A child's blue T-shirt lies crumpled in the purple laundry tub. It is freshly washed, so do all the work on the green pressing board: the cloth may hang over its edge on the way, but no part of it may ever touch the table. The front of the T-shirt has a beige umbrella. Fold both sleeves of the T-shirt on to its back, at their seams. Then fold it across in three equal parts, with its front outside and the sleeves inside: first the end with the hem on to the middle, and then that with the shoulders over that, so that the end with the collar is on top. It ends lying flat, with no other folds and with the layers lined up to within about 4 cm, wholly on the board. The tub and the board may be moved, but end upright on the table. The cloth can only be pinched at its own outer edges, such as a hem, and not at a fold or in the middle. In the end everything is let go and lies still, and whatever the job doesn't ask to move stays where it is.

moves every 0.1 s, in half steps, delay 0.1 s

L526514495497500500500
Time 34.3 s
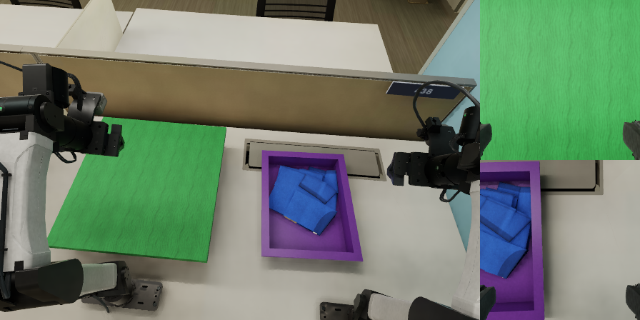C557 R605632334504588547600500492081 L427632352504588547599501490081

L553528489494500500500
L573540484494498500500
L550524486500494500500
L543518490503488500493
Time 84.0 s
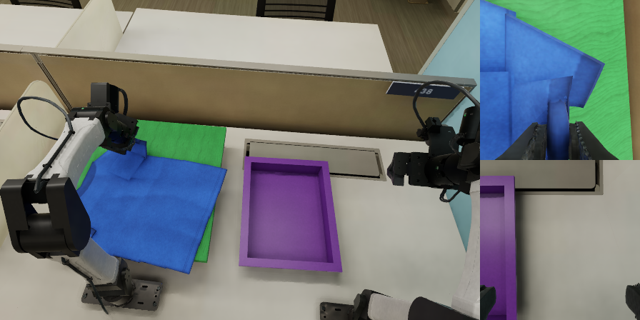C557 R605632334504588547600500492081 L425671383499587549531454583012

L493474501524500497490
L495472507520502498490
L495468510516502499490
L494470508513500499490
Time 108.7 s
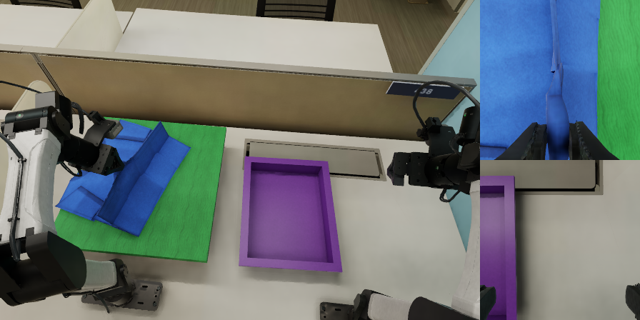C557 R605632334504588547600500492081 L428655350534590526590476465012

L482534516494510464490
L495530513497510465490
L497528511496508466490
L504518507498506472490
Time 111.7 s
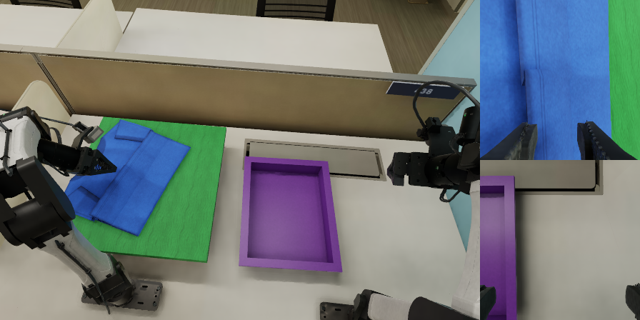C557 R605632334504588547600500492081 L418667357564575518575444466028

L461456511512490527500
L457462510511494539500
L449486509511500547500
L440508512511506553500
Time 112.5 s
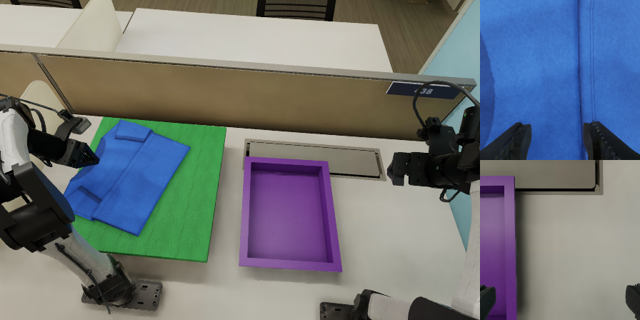C557 R605632334504588547600500492081 L404666361537589526588475459032

L433530521513518561500
L437522523515516557500
L444516522512514551500
L457506518511510539500
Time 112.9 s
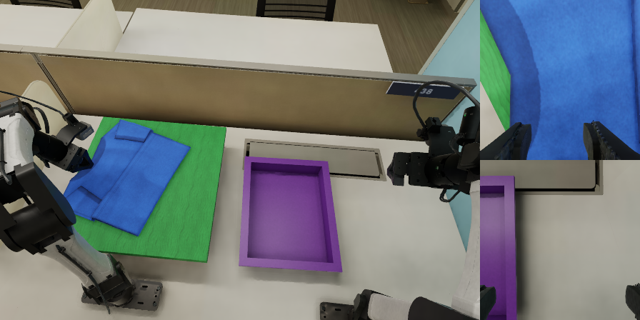C557 R605632334504588547600500492081 L398671363522594526587493452032

L462500518510508534500
L467500514510506532500
L470502512509506530500
L473500512509506530500
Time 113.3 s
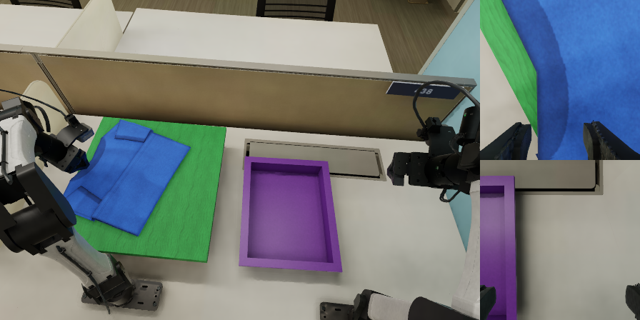C557 R605632334504588547600500492081 L394673364512595527585504448032

L470498514509506530500
L470496514510504529500
L474496513509504527500
L480492511509502522500
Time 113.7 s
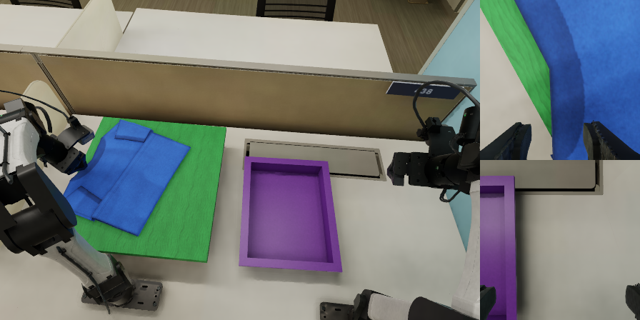C557 R605632334504588547600500492081 L391675365506596528583511446032

L484488509509500519500
L488486508508500517500
L490486507506500516500
L490488507505500514500
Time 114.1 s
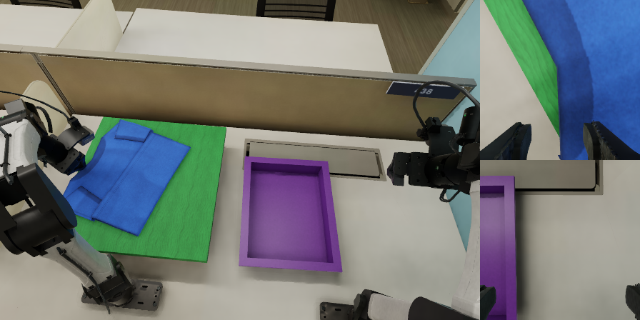C557 R605632334504588547600500492081 L390675365503595529582514445032

L491490505505500512500
L493494504504498507500
L496498501
hold
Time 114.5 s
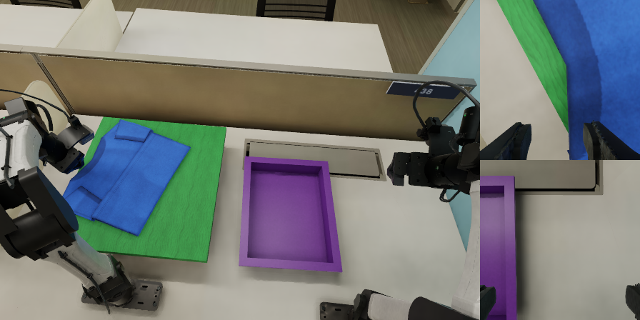C557 R605632334504588547600500492081 L389674366498595532581520445032

hold
hold
hold
L506506497
L507510496499496499500
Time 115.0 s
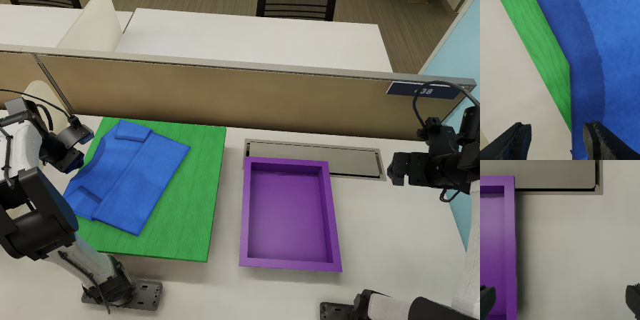C557 R605632334504588547600500492081 L389674366497595532581521446032

L509512495499492499500
L507512496500490500500
L504512499501492499500
L500514500503494500500
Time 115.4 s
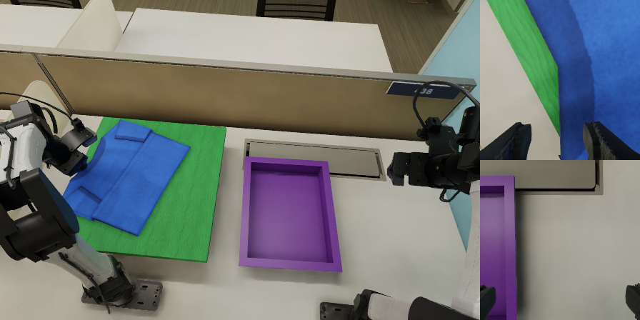C557 R605632334504588547600500492081 L391676365497595531583519447032

L497510503
L497512503
L496512504
L496510504
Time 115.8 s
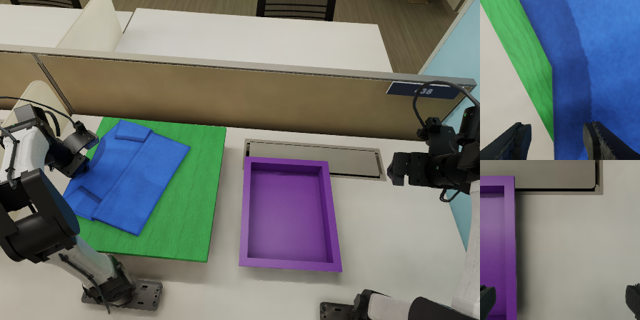C557 R605632334504588547600500492081 L391679365497595531583520448032

L497512503
L496512504
L497514503
L497514503
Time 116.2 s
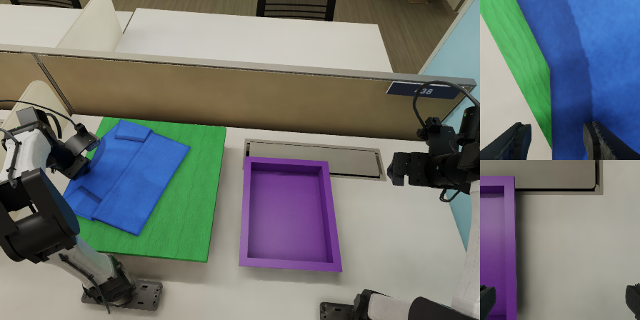C557 R605632334504588547600500492081 L391681365497595532583520448032

L497516503
L497516503
L500500500500500500500
hold
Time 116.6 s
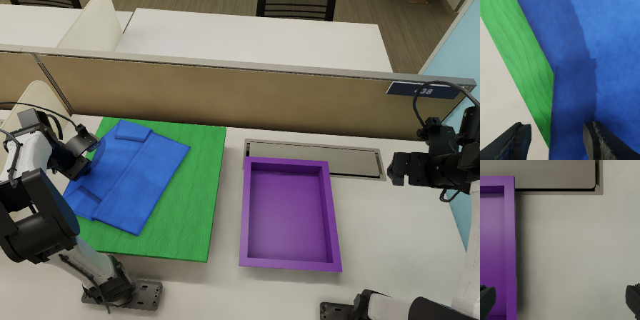C557 R605632334504588547600500492081 L391681365496594533583521448032

hold
hold
L500500500500500500468
L500500500500500500468
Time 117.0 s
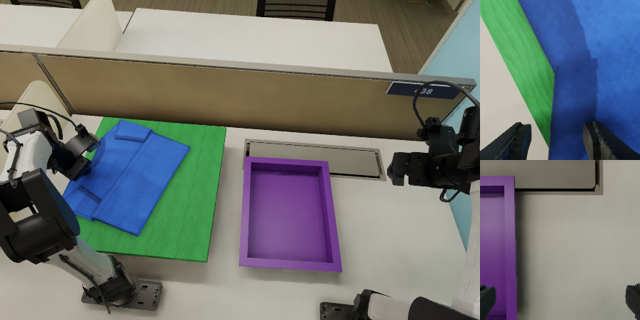C557 R605632334504588547600500492081 L391681365496594533583521448013

L500500500500500500487
L500500500500500500489
L500500500500500500489
L500500500500500500489
L506462497500490494490
L512424495498478489490
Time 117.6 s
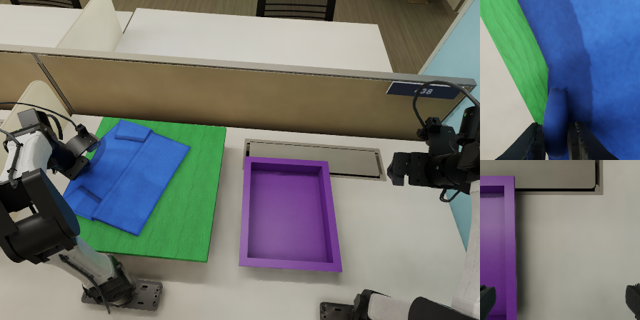C557 R605632334504588547600500492081 L391681365497595532583520448012

L523388492499472484490
L533376489499472484490
L554388470495478483490
L570402457491486481490
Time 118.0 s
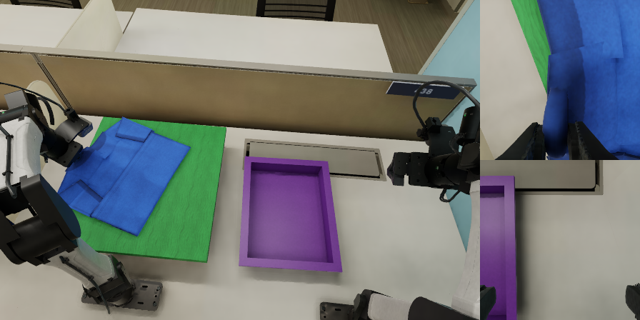C557 R605632334504588547600500492081 L393665366496594534589519458012

L585418451491490481490
L593428447491492484490
L596446447493494487490
L591460451493494490490
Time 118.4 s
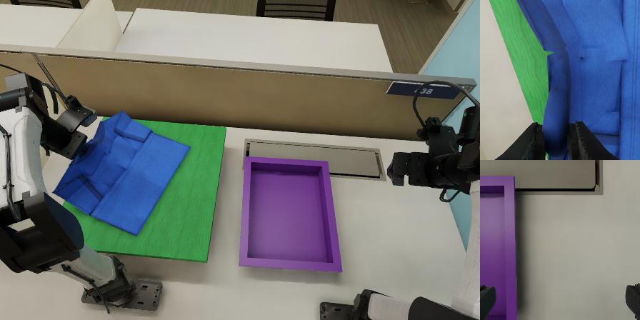C557 R605632334504588547600500492081 L407651360501595531590512459012

L574472459496492493490
L568490462496492498490
L570504460498490504490
L562512464498490504490
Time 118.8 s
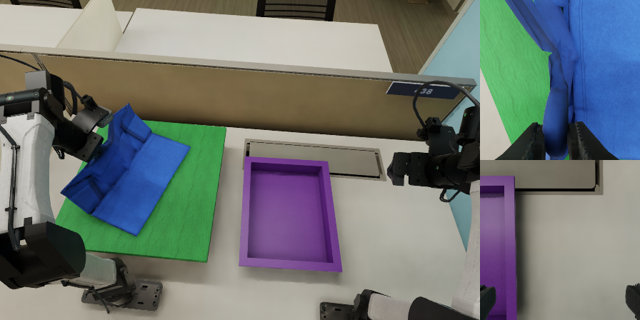C557 R605632334504588547600500492081 L419647355503595531590511458012

L558518468502490509490
L552524477507488513490
L549528482508488514490
L546534488513488523490
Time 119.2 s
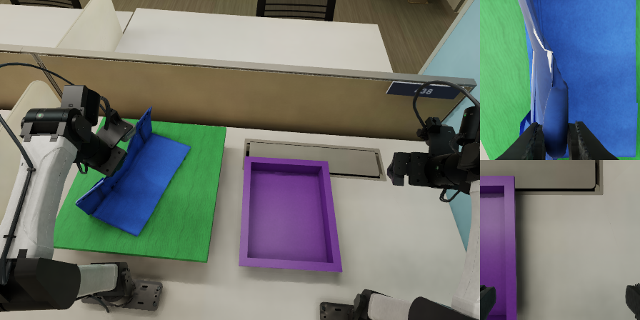C557 R605632334504588547600500492081 L434651347499595530588515455012

L540540493519484529490
L531540498519486529490
L518538505523482531490
L509530513527482532490
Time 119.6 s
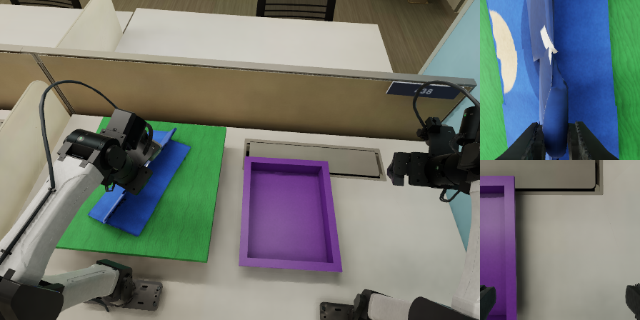C557 R605632334504588547600500492081 L442659343486593534585529455012

L508528512526484531490
L501516513523484522490
L495510515522484521490
L495510515519486518490
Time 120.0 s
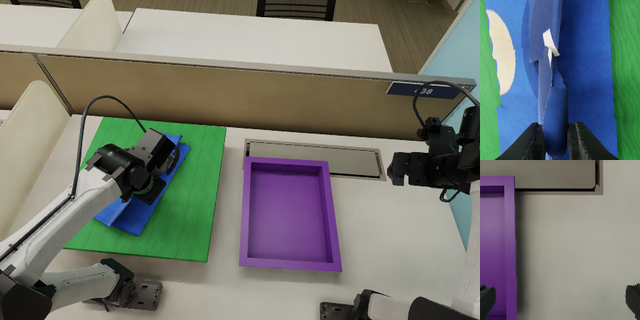C557 R605632334504588547600500492081 L445663342474587541581543460012

L500514511515490519490
L498516510513490518490
L498516510512492519490
L497516508511492517490
